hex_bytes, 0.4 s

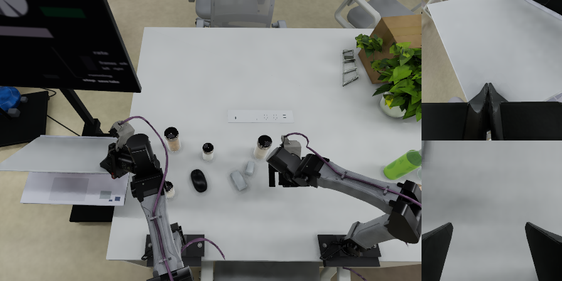R 280 960 339, 4 90 43, 100 -5 0, 87. L -322 783 329, -89 26 37, 45 57 68, 0. Camera 1064, 1 89 46, 100 -1 0

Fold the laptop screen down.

860AB579C73888C9A10046418018596D77A36EFFFF
